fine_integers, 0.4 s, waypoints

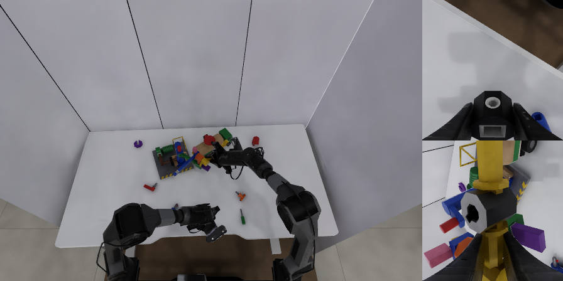R 401 -12 188, 36 69 -63, -52 -42 -75, 16. L 181 14 49, 19 4 -98, -55 83 -7, 34. Camera -105 -28 1071, 56 1 -83, 2 -100 -1
40070,-1234,18847,-21006,8240,-1114,1579,18069,1367,4930,-8664,28178,-286,3387

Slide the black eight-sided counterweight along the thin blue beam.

40080,-1227,18847,-21012,8231,-1114,0,18185,1239,8468,-9032,28301,-5209,0
